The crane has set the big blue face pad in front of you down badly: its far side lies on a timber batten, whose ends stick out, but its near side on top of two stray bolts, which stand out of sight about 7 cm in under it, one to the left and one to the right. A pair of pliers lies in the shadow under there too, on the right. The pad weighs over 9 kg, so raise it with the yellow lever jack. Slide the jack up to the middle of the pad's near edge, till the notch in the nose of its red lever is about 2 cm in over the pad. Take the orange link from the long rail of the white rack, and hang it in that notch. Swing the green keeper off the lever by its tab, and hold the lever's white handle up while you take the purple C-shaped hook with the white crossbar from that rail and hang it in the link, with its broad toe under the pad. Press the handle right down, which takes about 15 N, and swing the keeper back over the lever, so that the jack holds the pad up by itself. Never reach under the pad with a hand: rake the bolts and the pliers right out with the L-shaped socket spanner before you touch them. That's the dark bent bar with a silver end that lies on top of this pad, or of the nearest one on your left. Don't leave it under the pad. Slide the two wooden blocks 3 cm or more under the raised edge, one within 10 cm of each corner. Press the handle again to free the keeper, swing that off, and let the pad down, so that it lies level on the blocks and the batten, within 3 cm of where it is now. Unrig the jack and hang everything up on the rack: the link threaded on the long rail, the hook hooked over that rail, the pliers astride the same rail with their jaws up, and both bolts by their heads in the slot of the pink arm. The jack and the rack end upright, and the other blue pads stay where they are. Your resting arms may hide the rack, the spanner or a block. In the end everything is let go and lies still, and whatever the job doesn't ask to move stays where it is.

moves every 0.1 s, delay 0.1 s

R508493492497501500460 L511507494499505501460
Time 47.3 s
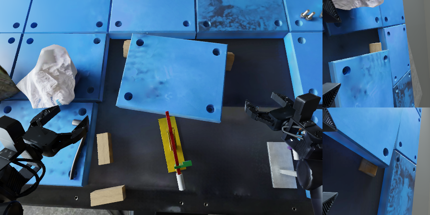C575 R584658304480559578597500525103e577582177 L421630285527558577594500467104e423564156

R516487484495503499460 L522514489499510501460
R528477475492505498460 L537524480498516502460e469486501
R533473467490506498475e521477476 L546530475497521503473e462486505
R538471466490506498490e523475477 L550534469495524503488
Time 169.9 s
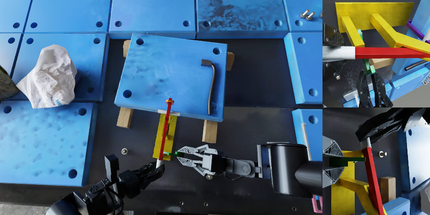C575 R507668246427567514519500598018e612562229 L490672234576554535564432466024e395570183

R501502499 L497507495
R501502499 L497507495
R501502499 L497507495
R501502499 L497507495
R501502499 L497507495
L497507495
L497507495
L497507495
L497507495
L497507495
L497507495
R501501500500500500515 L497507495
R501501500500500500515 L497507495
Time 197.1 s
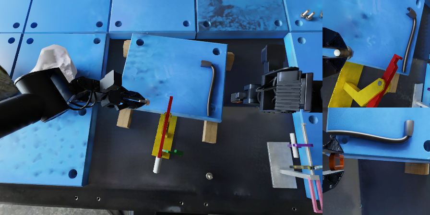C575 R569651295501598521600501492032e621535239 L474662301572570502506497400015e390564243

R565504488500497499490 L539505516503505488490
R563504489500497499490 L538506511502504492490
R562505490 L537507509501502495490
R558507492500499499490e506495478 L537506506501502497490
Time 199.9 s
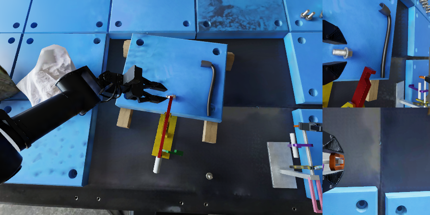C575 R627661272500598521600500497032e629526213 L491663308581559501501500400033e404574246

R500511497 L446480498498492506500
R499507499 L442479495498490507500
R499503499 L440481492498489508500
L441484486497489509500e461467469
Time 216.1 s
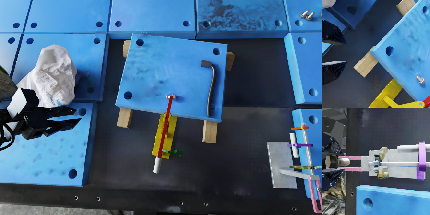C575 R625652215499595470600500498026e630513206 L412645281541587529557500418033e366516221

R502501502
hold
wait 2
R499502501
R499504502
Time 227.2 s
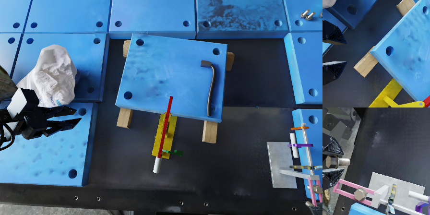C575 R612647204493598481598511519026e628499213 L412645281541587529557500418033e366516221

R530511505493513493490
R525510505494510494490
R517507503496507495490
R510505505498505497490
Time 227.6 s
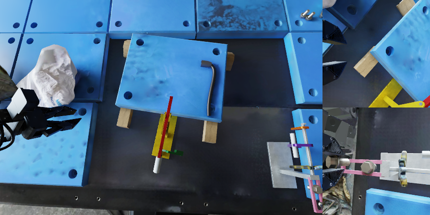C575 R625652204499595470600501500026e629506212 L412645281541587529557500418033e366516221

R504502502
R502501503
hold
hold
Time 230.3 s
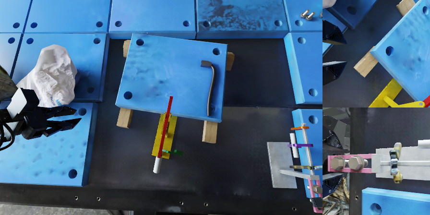C575 R625659206499595469600500497045e630511211 L412645281541587529557500418033e366516221

R498465501501500500500
R485456510507499499500
R469454515511500499500
R464460513510500500500
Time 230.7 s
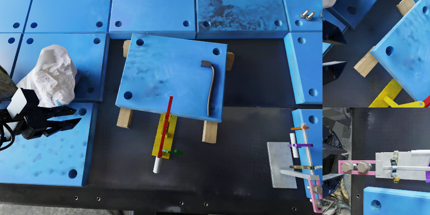C575 R620646209500597476600500498046e628500213 L412645281541587529557500418033e366516221

R471467511508500500500
R480478508506500500500
R488485506504500500500
R494493502
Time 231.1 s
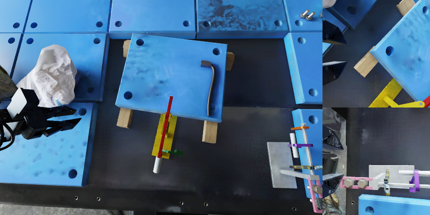C575 R609634213499599486600500498046e623486212 L412645281541587529557500418033e366516221

R499497501
hold
hold
hold
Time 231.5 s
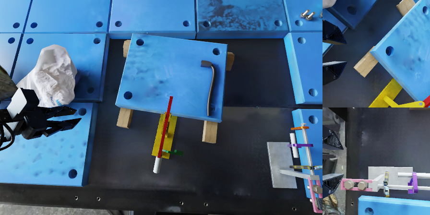C575 R608633213499599487600501498046e622484211 L412645281541587529557500418033e366516221

hold
hold
hold
hold
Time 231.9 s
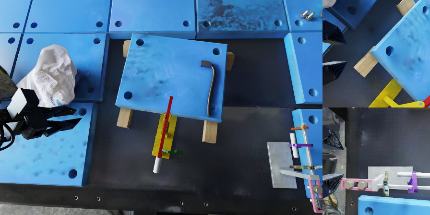C575 R608633214499599487600500498046e622484211 L412645281541587529557500418033e366516221

hold
hold
hold
hold
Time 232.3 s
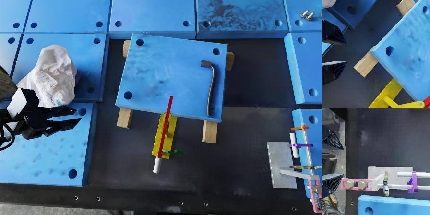C575 R608633214499599488600500498046e622484211 L412645281541587529557500418033e366516221

hold
hold
hold
hold
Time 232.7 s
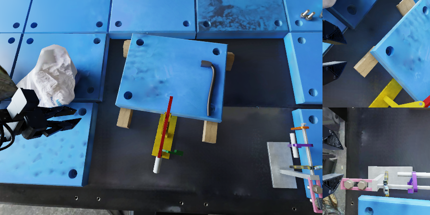C575 R608633214499599488600500498046e622484211 L412645281541587529557500418033e366516221

done
